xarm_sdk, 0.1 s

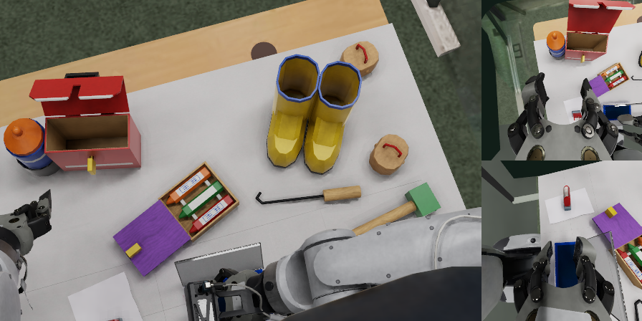R 234 92 90, 2 80 -59, 99 -10 -10, 42. L 439 283 223, 63 -9 -77, -13 -99 0, 65. Camera 193 38 1048, 26 -7 -96, -28 -96 0
right.set_servo_cartesian([234.5, 92.3, 90.1, -170.7, -52.9, 76.7])
right.set_gripper_position(294)
left.set_servo_cartesian([438.9, 283.4, 222.8, 180.0, -39.8, -7.7])
left.set_gripper_position(458)

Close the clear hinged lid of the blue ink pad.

right.set_servo_cartesian([240.9, 18.0, 86.4, -159.4, -58.7, 62.9])
right.set_gripper_position(291)
left.set_servo_cartesian([438.9, 283.4, 222.8, 180.0, -39.7, -7.6])
left.set_gripper_position(460)
